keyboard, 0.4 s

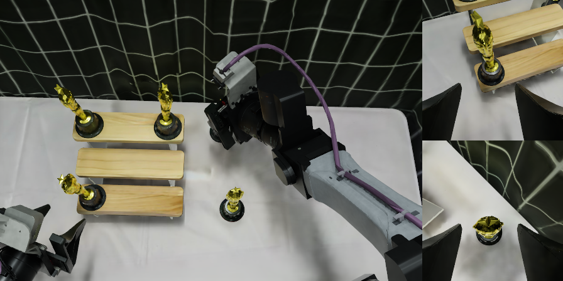R 25 708 313, -60 51 61, 71 0 70, 66. L -243 670 108, 34 32 89, 93 1 -36, 63. Camera 815, 0 94 34, 100 0 0

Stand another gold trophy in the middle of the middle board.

-
